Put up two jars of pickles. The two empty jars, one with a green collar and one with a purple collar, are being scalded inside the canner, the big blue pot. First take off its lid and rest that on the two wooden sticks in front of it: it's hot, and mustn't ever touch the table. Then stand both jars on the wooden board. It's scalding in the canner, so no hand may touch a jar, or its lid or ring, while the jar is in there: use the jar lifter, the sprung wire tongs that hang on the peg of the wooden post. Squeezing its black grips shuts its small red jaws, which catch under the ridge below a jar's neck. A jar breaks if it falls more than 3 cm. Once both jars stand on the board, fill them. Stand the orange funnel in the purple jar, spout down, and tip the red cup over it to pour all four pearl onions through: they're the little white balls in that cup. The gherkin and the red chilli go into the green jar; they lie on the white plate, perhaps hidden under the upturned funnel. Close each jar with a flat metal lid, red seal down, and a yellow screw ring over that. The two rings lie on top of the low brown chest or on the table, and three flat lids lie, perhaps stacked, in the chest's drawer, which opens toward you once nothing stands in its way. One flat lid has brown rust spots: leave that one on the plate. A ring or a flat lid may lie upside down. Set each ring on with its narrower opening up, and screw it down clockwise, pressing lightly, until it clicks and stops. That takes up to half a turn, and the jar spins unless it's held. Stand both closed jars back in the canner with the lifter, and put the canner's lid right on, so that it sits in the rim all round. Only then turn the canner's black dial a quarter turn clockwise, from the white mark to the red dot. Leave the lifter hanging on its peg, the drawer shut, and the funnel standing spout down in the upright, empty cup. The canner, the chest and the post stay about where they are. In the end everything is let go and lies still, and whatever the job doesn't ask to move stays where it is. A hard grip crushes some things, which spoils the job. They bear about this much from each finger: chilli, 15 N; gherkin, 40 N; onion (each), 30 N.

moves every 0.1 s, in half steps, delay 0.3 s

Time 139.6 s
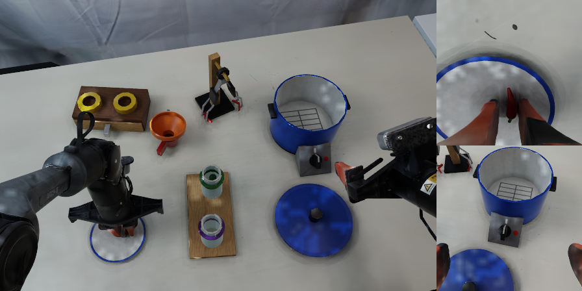C559 R557639324473564572594501534099 L449685310500599484599501511011

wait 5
L500470500502500498500
L502440502
L518424512517508496500
L532416520530514494500
L546436525539518492500
L550458526543522491500
L551472528545522490500
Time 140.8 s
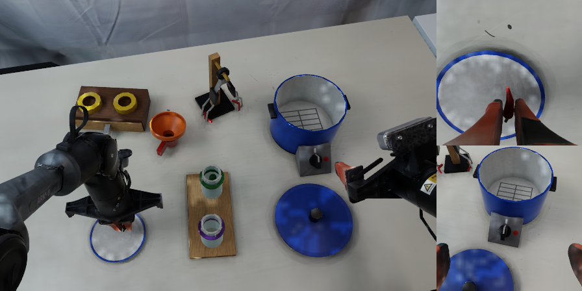C559 R557639324473564572594501534099 L450678311502599489600500509008

L551474530545522490500
L552472532545522490500
L554470533547524490500
L554470533548524488500
L554470533550524489500
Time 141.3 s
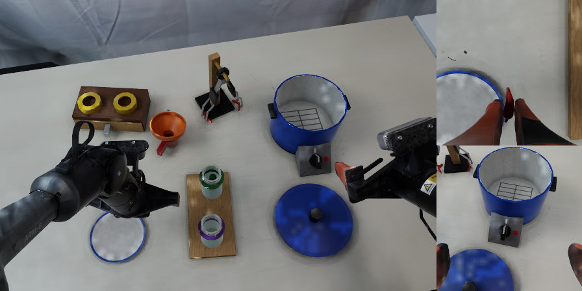C559 R557639324473564572594501534099 L460671316508599515600493496008

L554468535550522489500
L554466535550522489500
L554464535550522489500
L554464533549522491500
L548464531549518493500
